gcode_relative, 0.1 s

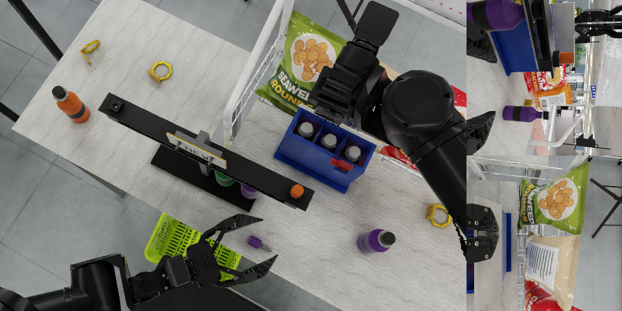R 555 3 227, 27 -1 -96, -1 -100 1, 6. L 304 -6 109, 75 -65 -12, -65 -76 0, 73. Camera 208 27 975, 23 12 -96, 46 -89 0

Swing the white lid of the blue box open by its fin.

T1 G91 G1 X6.8 Y-0.2 Z-2.2 A0.0 B0.9 C-0.1 S1.1
T2 G91 G1 X0.0 Y0.0 Z0.0 A0.0 B0.0 C0.0 S73.4
